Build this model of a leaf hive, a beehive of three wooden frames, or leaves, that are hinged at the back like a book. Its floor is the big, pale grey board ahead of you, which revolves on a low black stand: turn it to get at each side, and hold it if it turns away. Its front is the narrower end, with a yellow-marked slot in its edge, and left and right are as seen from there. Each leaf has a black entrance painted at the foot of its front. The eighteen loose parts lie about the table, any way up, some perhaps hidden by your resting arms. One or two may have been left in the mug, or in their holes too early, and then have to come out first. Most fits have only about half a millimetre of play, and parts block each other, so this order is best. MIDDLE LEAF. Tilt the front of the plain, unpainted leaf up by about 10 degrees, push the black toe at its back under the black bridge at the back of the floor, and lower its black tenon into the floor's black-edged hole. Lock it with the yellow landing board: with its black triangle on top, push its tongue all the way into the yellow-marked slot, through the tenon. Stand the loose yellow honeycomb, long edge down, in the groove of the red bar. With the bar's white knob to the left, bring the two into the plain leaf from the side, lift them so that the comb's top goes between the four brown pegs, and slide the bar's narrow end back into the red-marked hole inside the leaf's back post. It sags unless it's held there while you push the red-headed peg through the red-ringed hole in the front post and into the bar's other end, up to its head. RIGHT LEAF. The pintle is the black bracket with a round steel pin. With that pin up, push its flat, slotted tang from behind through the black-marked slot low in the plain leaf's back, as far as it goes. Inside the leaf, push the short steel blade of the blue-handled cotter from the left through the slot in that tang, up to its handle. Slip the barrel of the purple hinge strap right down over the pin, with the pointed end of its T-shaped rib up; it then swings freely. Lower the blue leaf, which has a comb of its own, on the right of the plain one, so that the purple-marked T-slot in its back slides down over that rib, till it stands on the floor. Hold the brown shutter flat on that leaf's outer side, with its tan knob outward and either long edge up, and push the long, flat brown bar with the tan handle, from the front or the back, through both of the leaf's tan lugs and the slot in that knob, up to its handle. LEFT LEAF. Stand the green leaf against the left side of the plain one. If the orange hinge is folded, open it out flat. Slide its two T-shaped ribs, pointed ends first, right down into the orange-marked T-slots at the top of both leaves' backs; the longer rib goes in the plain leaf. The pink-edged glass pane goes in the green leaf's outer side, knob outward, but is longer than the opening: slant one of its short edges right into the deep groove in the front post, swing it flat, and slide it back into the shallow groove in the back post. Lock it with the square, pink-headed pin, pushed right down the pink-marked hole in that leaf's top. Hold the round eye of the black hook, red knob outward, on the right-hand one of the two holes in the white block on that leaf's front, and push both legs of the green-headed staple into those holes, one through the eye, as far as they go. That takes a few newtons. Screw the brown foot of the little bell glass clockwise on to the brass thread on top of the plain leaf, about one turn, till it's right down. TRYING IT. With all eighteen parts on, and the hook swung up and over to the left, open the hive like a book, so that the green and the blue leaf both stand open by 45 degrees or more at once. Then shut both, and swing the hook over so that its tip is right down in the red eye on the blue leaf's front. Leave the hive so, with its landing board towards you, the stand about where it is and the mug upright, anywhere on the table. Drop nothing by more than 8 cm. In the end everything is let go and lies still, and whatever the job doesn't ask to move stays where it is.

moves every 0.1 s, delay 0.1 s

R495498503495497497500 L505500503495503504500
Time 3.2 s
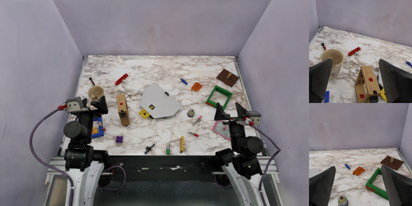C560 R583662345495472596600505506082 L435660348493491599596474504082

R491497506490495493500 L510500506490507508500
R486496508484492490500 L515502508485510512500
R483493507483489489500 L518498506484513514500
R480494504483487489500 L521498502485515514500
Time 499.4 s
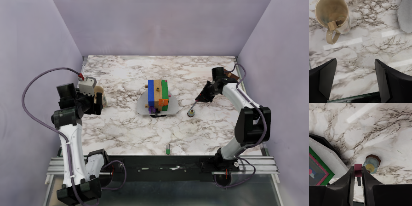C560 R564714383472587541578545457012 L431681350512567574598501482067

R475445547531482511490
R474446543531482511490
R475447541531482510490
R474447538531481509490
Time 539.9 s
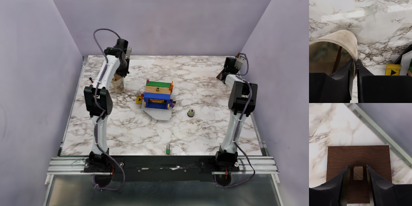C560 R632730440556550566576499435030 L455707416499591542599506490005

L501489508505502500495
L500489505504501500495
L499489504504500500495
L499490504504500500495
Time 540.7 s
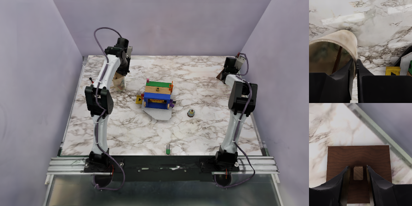C560 R632730440556550566576499435030 L456706417500590544599506488005

L499493502
L499493501
L498494500
L498494500
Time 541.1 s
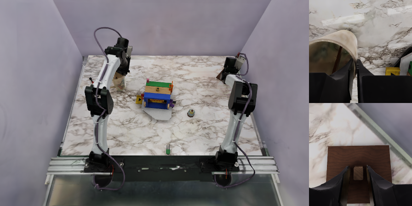C560 R632730440556550566576499435030 L456706418500589545599506488005

L499495500
L499495499
L499495499
L499495499
L499496499
hold
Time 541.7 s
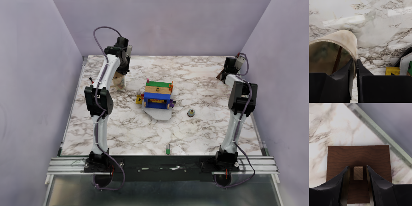C560 R632730440556550566576499435030 L456704418500589546599506489005

hold
L500503500
L500503500
L500506500
L500509500
L500511500
L500514499
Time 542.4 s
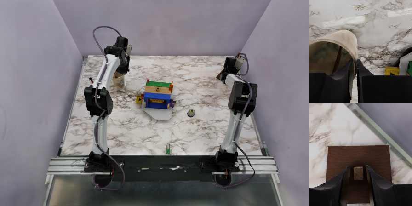C560 R632730440556550566576499435030 L456704418500588547599506489005

L500514498
L500512497
L500509498
L500509499
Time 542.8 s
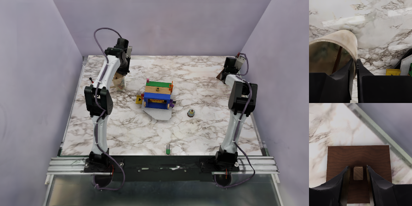C560 R632731440556551566576499435030 L456707418499589546599506489005

L500508498
L500507498
L499507498
L499507497
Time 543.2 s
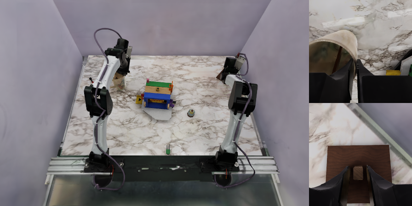C560 R632731440556551565576499435030 L456707418500588547599506489005

L499507497
L500507497
L500507497
L499507497
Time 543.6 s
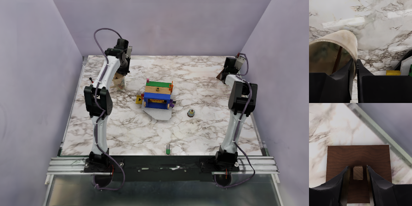C560 R632731440556551565576499435030 L456707418500588548599506489005

L499507497
L500507498
L500507498
L500506498
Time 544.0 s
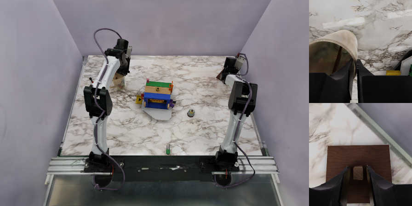C560 R632731440556551565576499435030 L456707418500588548599506489005

L500506498
L500506498
L500506498
L500506498
L500506498
L500506498
L500505498
L500505498
L499505498
L500505498
L500505498
L500505498
L500505498
L498504499
L497504499
L496503500
L495503500
R500500500501500500470 L495502500498501501519
R500499501501500500470 L495502500498501501519
R500499501501500500482 L496502500498500500517
R500499500500500500487 L498502502
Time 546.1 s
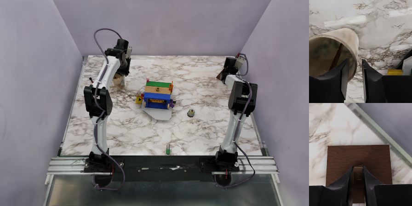C560 R632731440556550566576500435014 L455708417498589546599508489022

R500499500500500500487 L499500504
R500499500500500500487 L500499505
L502499504
L502499503
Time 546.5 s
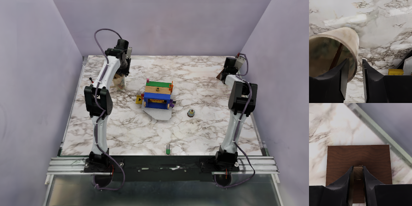C560 R632731440556550566576500435014 L455708418498589546599508489022

hold
hold
hold
hold
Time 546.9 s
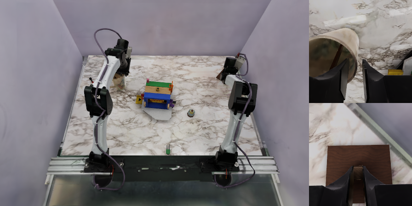C560 R632731440556550566576500435014 L455708418498589546599508489022

hold
hold
hold
R500492500 L500493501
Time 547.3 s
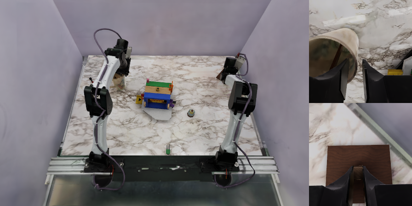C560 R632731440556550566576500435014 L455708418499589546599507489022

R499485500 L500486501
R500473500 L500481500
R500461500 L499480496
R491454500500497499490 L500481488497500501500
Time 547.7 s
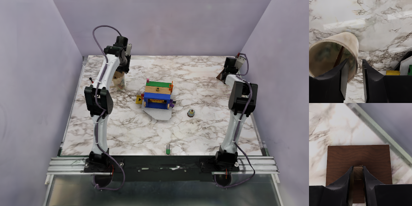C560 R632730439556553564576498435014 L456702421500587550599507489022

R481450501500495498490 L502484483496500501500
R469453498498491497490 L503485482496501501500
R459459496495488496490 L505483484498501501500
R453465495493486495490 L504479488501501500500
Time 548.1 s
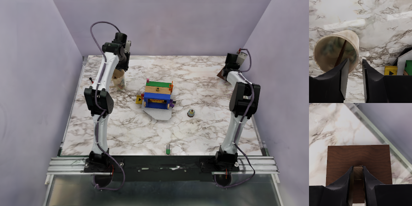C560 R626719437553553566579496439014 L455696419500587550599507489022

R466476495494490496490 L504485490
R469479492494490495490 L504479493505501500505
R470480488493490495490 L505468496510502499505
R464477484492488494490 L505457499515503499500
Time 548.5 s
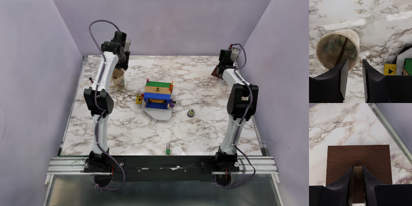C560 R615713436548555568585490449014 L455695418500586550599507489027

R470480486494490495490 L505457499514503499500
R467481483493489495490 L502452500517503498500
R468486480491489494490 L499455500518503498500
R466489475489488494490 L496456499519502497500
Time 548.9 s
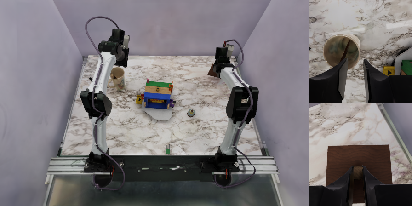C560 R605705432543556571590484459014 L455687419502580560599507488027

R472492479491490495490 L497461500516502498500
R472490477491489494490 L492461500518501497500
R472488475491489494490 L484466498519500497500
R469488470489487493490 L478472493519499496500
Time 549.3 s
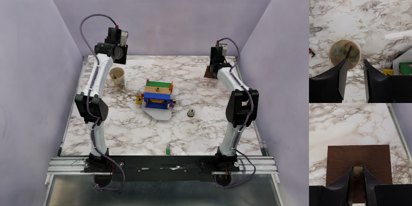C560 R596702427538559571593477470014 L454681418504573569599506487027

R474491476491489494490 L482470496518499497500
R474491474491488493490 L485469497519500496500
R475493471490487492490 L487474495519500497500
R474495469489487492490 L486484489516500497500
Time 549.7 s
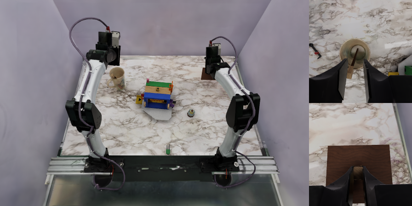C560 R587697420533562572594471482014 L447677416505564577599505490027

R469493465488484491490 L482487486516499497500
R469493464488482490490 L482486486517499497500
R477497468489485491490 L487487488516500498500
R478499466488484490490 L489490486516501498500
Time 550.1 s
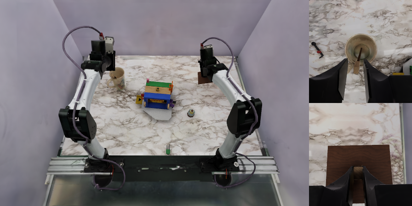C560 R577692411525565572593464500014 L441680410504558582600503493027

R478499465488483489490 L490493486516501498500
R482502469489486490490 L492495486513501498500
R481503468488483489490 L491497484513501498500
R481504469487482488490 L493498483515502498500
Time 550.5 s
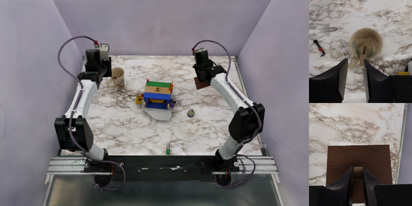C560 R571690402520568570589457516014 L437682406504551586600502494027

R481508466486479487490 L496507478514503498500
R479509465485477486490 L500510476513504497500
R480509464485476485490 L510509484511507496500
R482507464486476485490 L519510489509510496500
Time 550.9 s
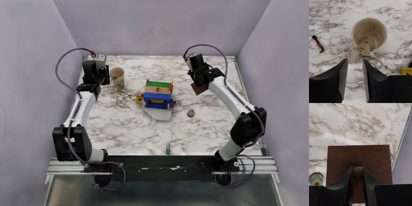C560 R564690394514573567578451538014 L435689398507546589600499492027

R483510466486476485490 L517503495507509497500
R485512468486476485490 L513498497506506498500
R486514471486476485490 L508492498506504499500
R487515472486476484490 L506493498505502499500
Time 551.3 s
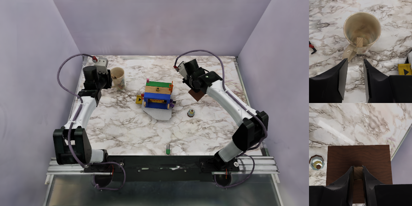C560 R558691385507578562561447559014 L438692398513543589599497487027

R487515471486475484490 L504495497504502499500
R488514471487475484490 L504496496504501499500
R488514472487475485490 L503496496503501499500
R489515473487475485490 L503496497
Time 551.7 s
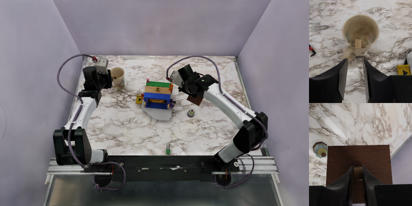C560 R553693378503583556539447576014 L439691397514541590599497486027

R489516474487475485490 L502496500
R490517474487474485490
R491517474487474485490 L501503500
R491516474487474485490 L501503499
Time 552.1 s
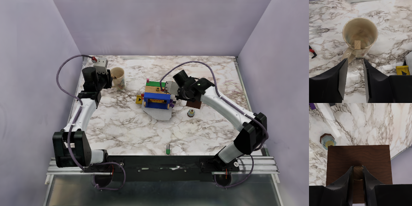C560 R549696372500587549514452586014 L439689398514539591599497485027

R491515474487474485490 L501503499
R491516473487474485490 L501503499
R492517472487473485490 L500503499
R494518472487473485490 L500502499
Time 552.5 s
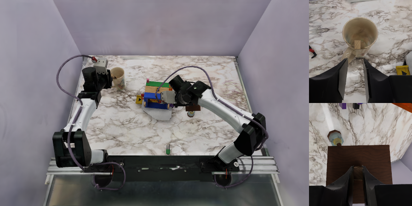C560 R544698366498591542488458590014 L439690397514539591599497485027

R494517472487473485490 L501502500
R493516473488473485490
R493515473489473485490
R493516473489473485490
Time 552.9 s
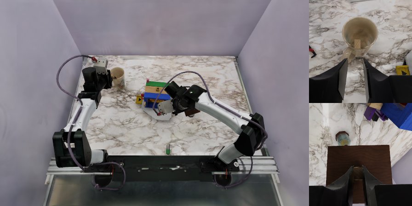C560 R540701360498594535462467587014 L439690397514539591599497486027

R495517473489473484490
R495516474489473485490
R496516477490476485490
R496515480491479486490
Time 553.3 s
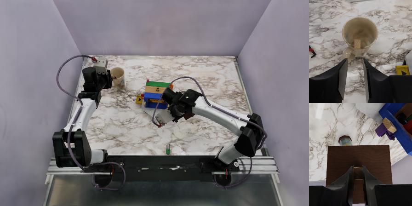C560 R536703354498596529439476576014 L439690397514539591599497486027

R498515483492482486490
R499516485492485487490
R500516487492486487490
R500517488492488487490
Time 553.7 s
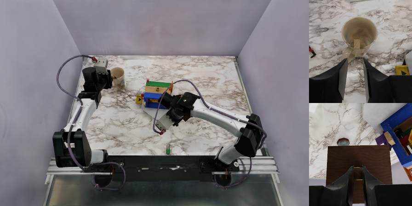C560 R534703351499596528428480566014 L439690397515539591599497485027

R500518487492487487490
R498518486492486487490
R492519487493484486490
R486521487493483486490
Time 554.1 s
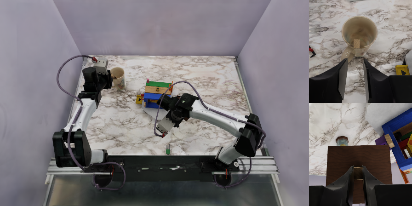C560 R534703351503595530422483560014 L439690397515539591599497485027

R475524487494479485490
R465526487495475484490
R454529493498475485490
R445532499501476487490
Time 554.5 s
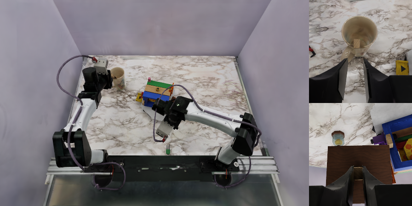C560 R529702349509593535412491546014 L439690397515540591599497485027

R447534504501480490490
R447524509506483493490
R447507513511485498490
R448502515513487499490
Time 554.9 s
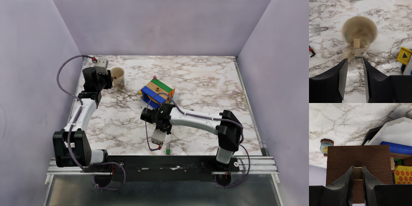C560 R518712347514593535405503531014 L439690397515540591599497485027

R454503515514489499490
R462504514513491498490
R472504513511493497490
R484506513508495495490
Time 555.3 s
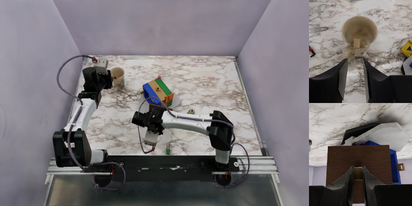C560 R506713349507590544402497522014 L439690397515540591599497485027

R492508513506497494490
R497509514505498494490
R498510515505499494490
R498512516505499495490
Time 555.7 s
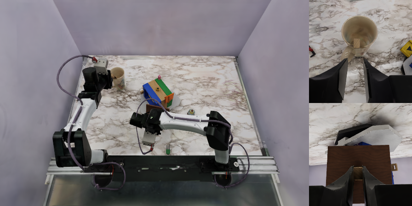C560 R504714349506589545402497519014 L439690397515540591599497485027

R498514518505499495490
R498514518505500495490
R499514518505500495490
R501513517505500495490
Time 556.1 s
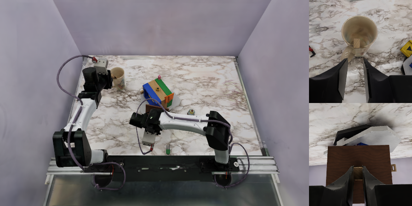C560 R504714349506589545402497518014 L439690397515540591599497485027

R501512517505500494490
R501512517505500494490
R502512517505501494490
R502512517505501494490
R502512517505501494490
R502512517505501494490
R502509512505501495490 L510509496499505502500
R502506507504500496490 L522519492498510503500
R502506507504500496490 L523521492498511503500
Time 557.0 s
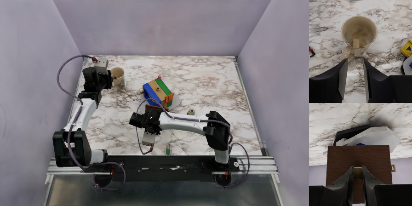C560 R503714349505589545402497518014 L441690397516540590599497484027

R503504502503500497490 L527530487497514503500
R503501498502500497490 L528536484496516504500
R504500497502500497490 L524532486497514504500
R505497494501501497490 L528533483497516504500
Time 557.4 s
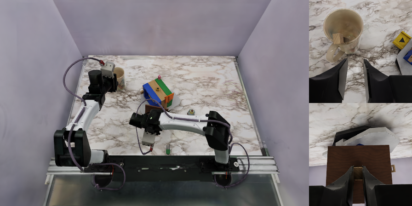C560 R503715349505589545402496518014 L449697394525544586596498472027

R506494489500501498490 L529532482498518504500
R507494489 L525528483498516503500
R512493488 L527530480498517503473
R518494489499501497490 L528531478498518503473
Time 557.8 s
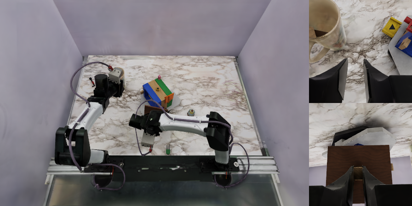C560 R502713348502589546402493518014 L456704390535547581592500461017

R520497490499501495490 L524529479499516502483
R524499490499500494490 L526531476498517503500
R526500490499500494490 L527531474499518502500
R525503491499500494490 L523526477499516502500
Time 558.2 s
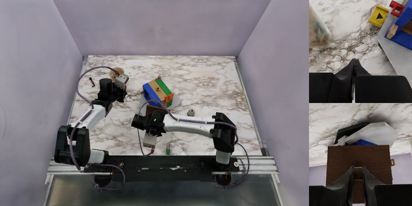C560 R506711346502589546402493518014 L463711385544549575586501449000

R525501492499500495490 L525529473499518502500
R525500493499500495490 L525529471499518502500
R521501494499500495490 L521525474500516502500
R523501494499500495490 L519526474499515501500
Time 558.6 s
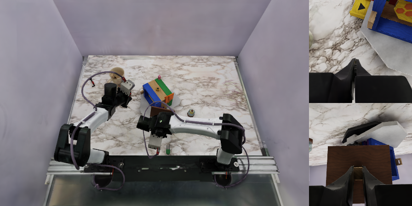C560 R512710344502589546402493518014 L470718378553552567578501437000

R526501495499500495490 L516524477500514501500
R533503496499500494490 L513526481500511500500
R534501498499500495490 L511529484500508500500
R525501499499500495490 L507522489500506500500
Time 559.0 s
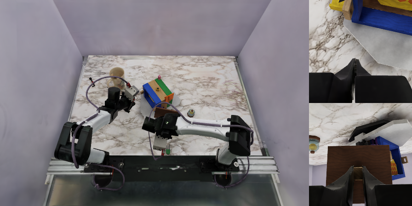C560 R519708342502589546402493518014 L474723375558553562572501431000

R523503501499500495490 L505519492501504500500
R521506502499500494490 L504515494501504499500
R524508501498500493490 L504517493501504499500
R519506501498500494490 L503516491500503500500
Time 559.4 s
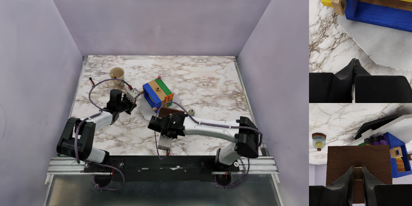C560 R524708343502589546402493519014 L475727375559553561572502430000

R515505501499499495490 L502512491500503500500
R515506501499499494490 L502507491501503500500
R516508501498499494490 L501507492
R516507502498499494490 L500508491
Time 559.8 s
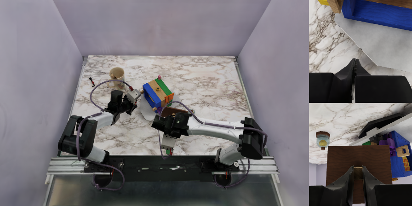C560 R527708344502589546402493519014 L476728375559552562571502430000

R515506502498499495490 L500509490
R514506501499499495490 L500508491
R512506500499499495490 L501504495
R509507499499499495490 L501500498
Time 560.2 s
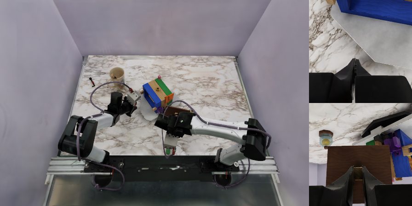C560 R530707344502589546402492518014 L475730373559553561571502429000

R507507500498500494490
R506507500498500494490
R506506500498500494490
R506507500498500494490
